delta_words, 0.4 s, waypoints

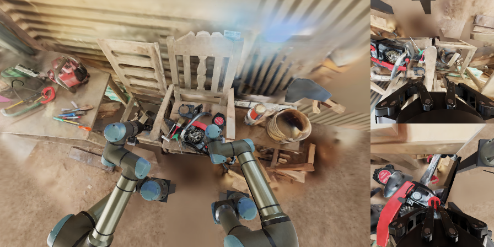R 85 1008 256, 0 100 0, -11 0 -99, 7. L -308 793 338, 8 88 46, -98 -1 17, 56. Camera 1206, -7 92 40, 100 8 0

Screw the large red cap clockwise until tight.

R left 1 down 5 cw 25 open 1 L right 0 close 1
